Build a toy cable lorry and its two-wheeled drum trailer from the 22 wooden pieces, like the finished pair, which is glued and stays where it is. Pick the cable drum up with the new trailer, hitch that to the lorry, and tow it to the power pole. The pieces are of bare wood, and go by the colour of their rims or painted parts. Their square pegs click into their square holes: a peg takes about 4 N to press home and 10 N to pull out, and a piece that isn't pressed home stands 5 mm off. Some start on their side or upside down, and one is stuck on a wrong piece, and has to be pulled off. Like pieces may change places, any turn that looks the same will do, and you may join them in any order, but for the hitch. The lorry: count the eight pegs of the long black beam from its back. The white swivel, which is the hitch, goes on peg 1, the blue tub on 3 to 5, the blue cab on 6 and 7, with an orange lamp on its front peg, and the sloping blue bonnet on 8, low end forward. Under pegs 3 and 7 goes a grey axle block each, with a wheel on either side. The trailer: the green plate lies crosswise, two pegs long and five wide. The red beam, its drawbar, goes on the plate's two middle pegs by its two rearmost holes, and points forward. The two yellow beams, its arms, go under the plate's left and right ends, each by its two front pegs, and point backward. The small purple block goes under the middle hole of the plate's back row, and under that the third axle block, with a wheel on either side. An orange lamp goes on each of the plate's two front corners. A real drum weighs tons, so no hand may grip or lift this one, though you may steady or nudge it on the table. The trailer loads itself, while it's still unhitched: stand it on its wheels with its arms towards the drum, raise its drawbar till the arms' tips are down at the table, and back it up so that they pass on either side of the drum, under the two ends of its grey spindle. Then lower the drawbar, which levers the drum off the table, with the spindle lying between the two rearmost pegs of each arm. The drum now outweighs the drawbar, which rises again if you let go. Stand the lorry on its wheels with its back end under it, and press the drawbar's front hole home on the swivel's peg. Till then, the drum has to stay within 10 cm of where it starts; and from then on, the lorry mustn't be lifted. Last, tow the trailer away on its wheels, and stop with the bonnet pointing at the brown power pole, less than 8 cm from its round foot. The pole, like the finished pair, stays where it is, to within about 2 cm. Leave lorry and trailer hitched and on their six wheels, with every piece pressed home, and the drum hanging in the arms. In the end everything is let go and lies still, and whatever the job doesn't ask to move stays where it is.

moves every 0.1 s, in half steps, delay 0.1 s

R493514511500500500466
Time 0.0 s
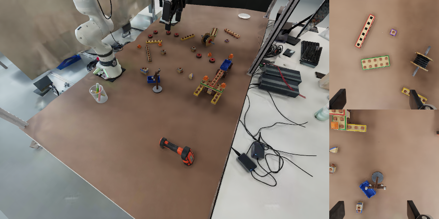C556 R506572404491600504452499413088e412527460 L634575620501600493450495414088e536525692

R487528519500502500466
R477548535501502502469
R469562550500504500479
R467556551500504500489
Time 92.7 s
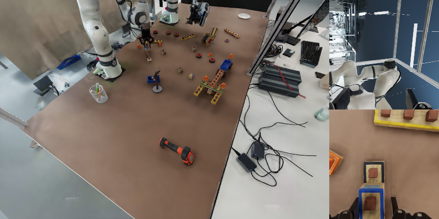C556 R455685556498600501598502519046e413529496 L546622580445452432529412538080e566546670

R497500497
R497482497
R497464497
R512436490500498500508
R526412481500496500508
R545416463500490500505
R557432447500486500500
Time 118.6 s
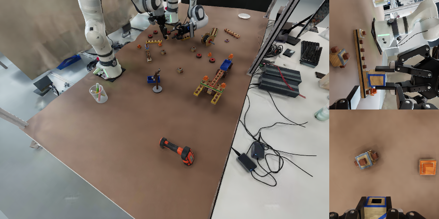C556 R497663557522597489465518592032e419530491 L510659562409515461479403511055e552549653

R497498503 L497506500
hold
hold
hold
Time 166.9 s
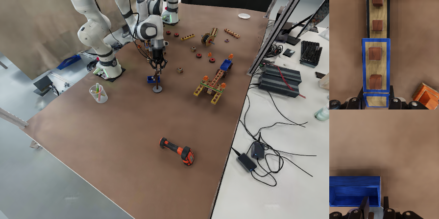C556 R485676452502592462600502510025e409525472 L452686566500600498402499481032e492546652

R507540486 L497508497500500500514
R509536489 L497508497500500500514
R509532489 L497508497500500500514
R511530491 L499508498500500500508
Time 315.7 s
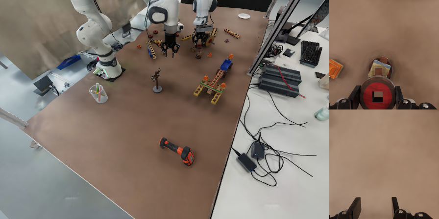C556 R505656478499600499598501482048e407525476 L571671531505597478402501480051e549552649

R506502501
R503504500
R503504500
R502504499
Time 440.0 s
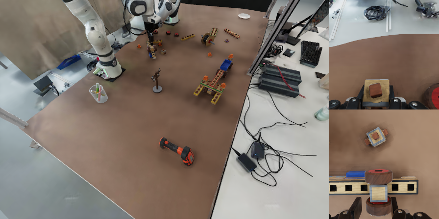C556 R467661532500600501528501404046e388523481 L456683617445578531551501586032e548546654

L500500500500500500516
L500500500499500498509
hold
hold
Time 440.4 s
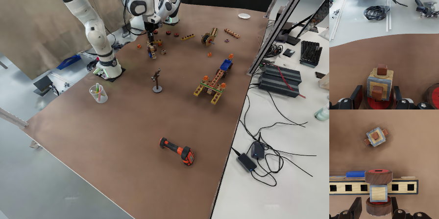C556 R467661532500600501528501404046e388523481 L455683616445578531551501586048e548546654

hold
hold
hold
hold
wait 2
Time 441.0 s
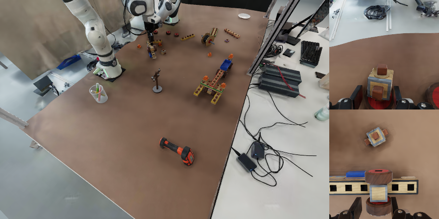C556 R467661532500600501528501404046e388523481 L456683616446578531551501586048e548546654

hold
hold
L509488498
L519474492
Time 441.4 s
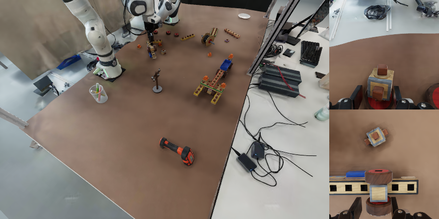C556 R467661532500600501528501404046e388523481 L455683616446578531550501586048e548546654

L540456479
L561442473501498494500
L561448480502500493500
L574456477501498486500
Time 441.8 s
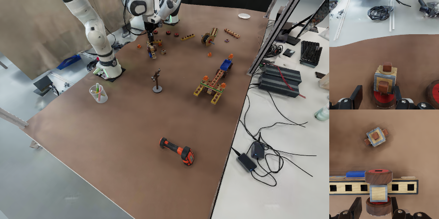C556 R467661532500600501528501404046e388523481 L458678613444578529549503587048e550544658

L582466473502496480500
L589468470502492475500
L598468468503492472500
L604468468501490470500
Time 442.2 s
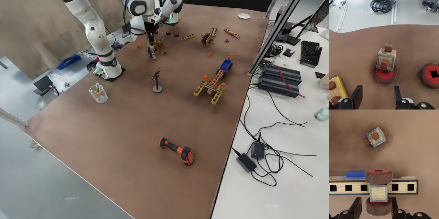C556 R467661532500600501528501404046e388523481 L468674608449582525545500589048e548539664

L605468470501490470500
L608468473500490472500
L609468477500490472500
L608468480500490472500
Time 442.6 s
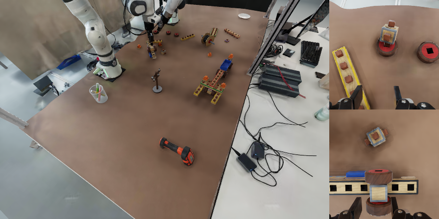C556 R467661532500600501528501404046e388523481 L482671602457588520538497592048e542533670

L609468484500488472500
L610468489500488472500
L609466493500488472500
R502500512500498500528 L608466498501486473500
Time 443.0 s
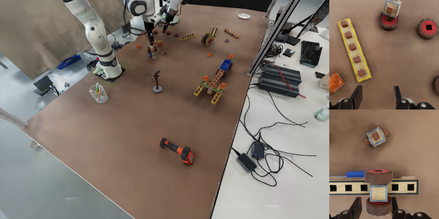C556 R467661532500600501528501404046e388523481 L496668597467593515531496595048e536529676

R504500523500494500528 L606466502501486473500
R505500535500492500525 L603468505499486474500
R505502553500486500515 L601468509498486476500
R507504567500482500506 L602468513496486477500
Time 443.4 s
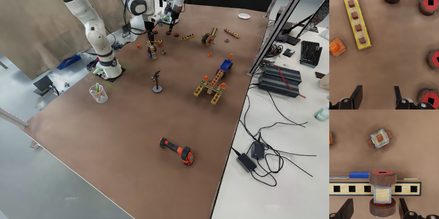C556 R467661535501600501530501405071e389523481 L511665595478597510522495597048e526526681

R507504577498480501500 L605470519496488477500
R505506590497478500500 L600472523498488478500
R504506598498476501500 L593474521496490480500
R501508604497476503500 L585474520496490483500
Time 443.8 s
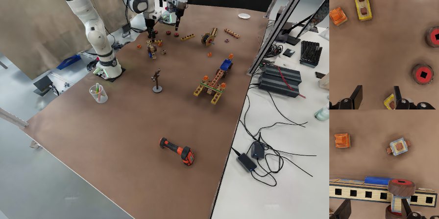C556 R468661545501600502540501408074e393523484 L526661595488599505513496599048e514524685

R499508579497484503500 L561480517497494490500
R499508579497484503500 L551482515496496493500
R498506582496484501500 L546486511496496493500
R497504593494480502500 L549486509495496494500
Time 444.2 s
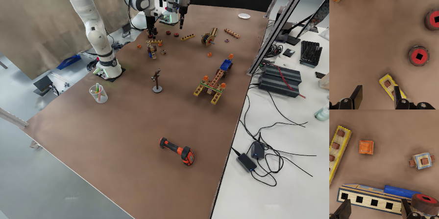C556 R469661557501600503550502414074e401525488 L535659596496600503508497600048e508525687

R496504576494486502500 L539488506495498494500
R497506581495486504500 L534490506495498497500
R500506584494484502500 L529492507495500497500
R500506594496482501500 L528492505495500497500
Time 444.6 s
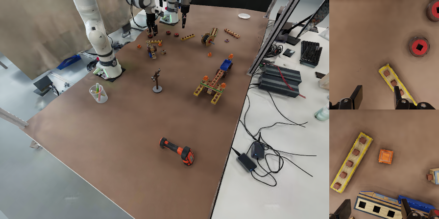C556 R469661570501600502560501420074e408527492 L541657596500600501504499600048e506525688

R498506575496486501500 L522494505
R499508579496486501500 L515496506
R498508582494484502500 L509496505
R500506594493482501500 L508498506
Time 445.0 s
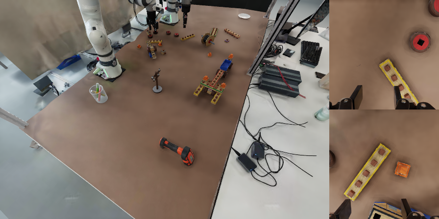C556 R469661582501600503568502426074e414530496 L542657596501600500504500600048e505525688

R499506577496486501500 L507498505
R500508581496486501500 L507498505
R502508584494484499500 L507498505
R503508594494480499500 L505498503
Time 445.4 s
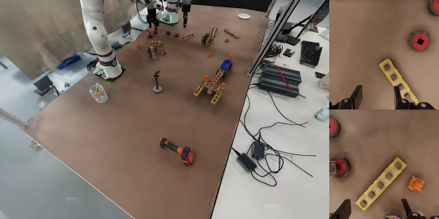C556 R469661592500600503573502432074e420533500 L543657597501600500504500600048e504525688

R500508578494484499500
R500510581494484499500
R501510585494480499500
R503508597494476499500
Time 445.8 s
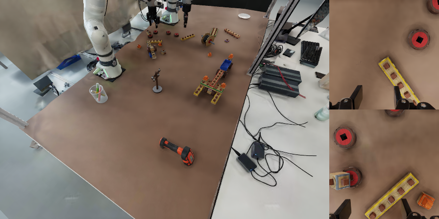C556 R470661603500600502579501439074e425538506 L544657597501600499505501600048e503525689

R501508580494480499500
R501514582496480501500
R504518586494478499500
R504522596494474499500
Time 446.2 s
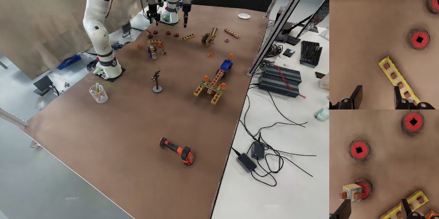C556 R470661615500600502584502447074e429544512 L544657597501600499505501600048e503525689

R503520578494480499500
R502536577494480499500
R504548570496480498500
R505552569496480498500
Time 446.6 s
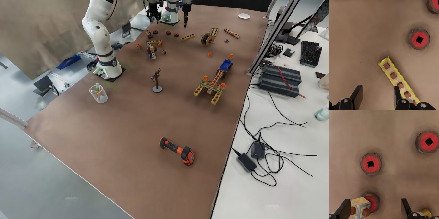C556 R470663625499600502589502455074e433552519 L544657597501600499505501600048e503525689

R504544551495484497500
R503544541495488497500
R504540533495488497500
R505538527493490495500
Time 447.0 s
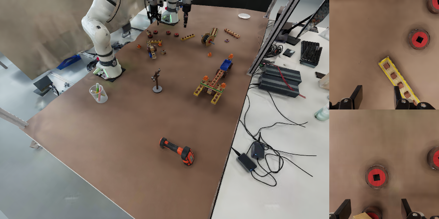C556 R470669633497600502592503462074e436560524 L544657597501600499505501600048e503525689

R504534523493490495500
R501532520495492494500
R500524516495494494500
R499522511495494494500
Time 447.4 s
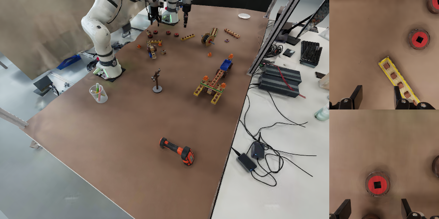C556 R471673635497600502593504464074e436564527 L544657597501600499505501600048e503525689

R501522510495494494500
R501524507495496494500
R501526507495496494500
R501522507495496494500
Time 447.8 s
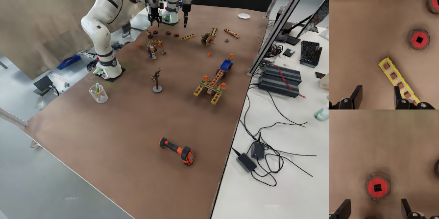C556 R471675636497600502593504465074e437566528 L544657597501600499505501600048e503525689

R499516508495496494500
R499512508496496493500
R499508506496496493500
R499508506496496493500
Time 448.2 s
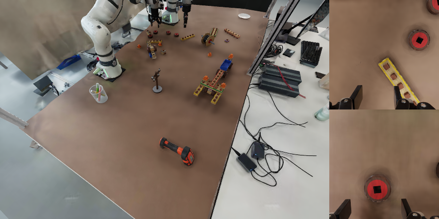C556 R471676636497600502593504465074e437567529 L543657597500600499505501600048e504525689

R499508506496496493500
R497506505496496495500
R498506504
hold
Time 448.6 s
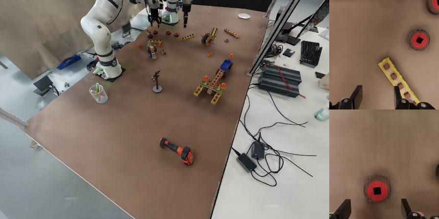C556 R470677637499600501594501466074e436567530 L543657597500600499505501600048e504525689

R503502497
R503500495
R502498496
hold
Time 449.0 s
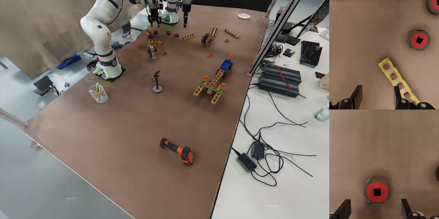C556 R471677637500600500594500467074e436568530 L543657597500600499505501600048e504525689

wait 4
L499498498e503500500
L500494497e509498505
L499488496e517494512
L501484494497500500500e528492518
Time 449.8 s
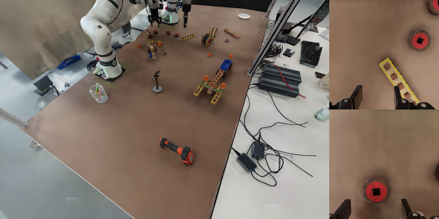C556 R471677637500600499594500467074e436568530 L543656597500600499505501600048e504525689

L501484494e539490522
L499490496e548490520
L499498498498502501500e555490516
L498508501e557492509
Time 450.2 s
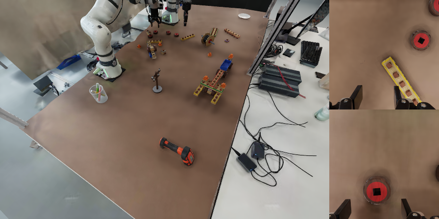C556 R471677637499600500594500467074e436568530 L543653596500600498504502600048e508524692

L501518504e555494504
L502526506502502499500e551498496
L504528507e543500493
L502528506502502496500e534500490
